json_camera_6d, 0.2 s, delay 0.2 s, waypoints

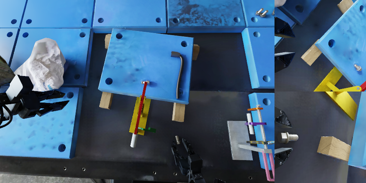R 223 273 745, -9 -47 88, 98 -18 0, 46. L -318 33 597, 44 -7 90, 58 79 -22, 33. Camera 764, -4 -24 -97
{"right": {"position": [0.223, 0.273, 0.745], "rotation": [-0.158, -0.862, -0.482, 0.983, -0.183, 0.004], "gripper": 0.046}, "left": {"position": [-0.318, 0.033, 0.597], "rotation": [0.691, -0.611, -0.387, 0.576, 0.788, -0.215], "gripper": 0.033}}

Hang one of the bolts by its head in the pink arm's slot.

{"right": {"position": [0.224, 0.273, 0.744], "rotation": [-0.158, -0.863, -0.481, 0.983, -0.182, 0.004], "gripper": 0.001}, "left": {"position": [-0.318, 0.033, 0.597], "rotation": [0.691, -0.611, -0.388, 0.576, 0.788, -0.216], "gripper": 0.034}}
